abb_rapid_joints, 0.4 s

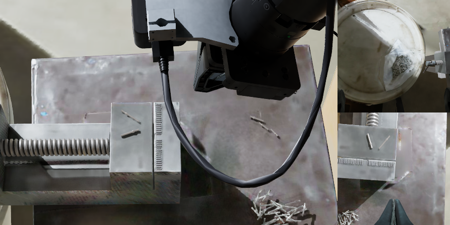R joints 30 115 97 -60 -22 -63, 342 -38 118, -1 42 -91, 99 10 3, 2. L joints 12 76 97 -83 7 11, 273 348 310, 49 -2 -87, -2 -100 1, 98. Camera -2 -1 707, 47 -1 -88, 0 -100 1
T_ROB_R: MoveAbsJ [30.4,114.8,97.3,-60.1,-21.8,-63.4], vmax, fine, tool0;
T_ROB_R: g_MoveTo 1.5;
T_ROB_L: MoveAbsJ [11.9,75.9,97.2,-83.1,7.0,11.4], vmax, fine, tool0;
T_ROB_L: g_MoveTo 98.2;

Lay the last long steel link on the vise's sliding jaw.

T_ROB_R: MoveAbsJ [39.5,110.3,98.7,-56.7,-17.9,-46.7], vmax, fine, tool0;
T_ROB_R: g_MoveTo 0.0;
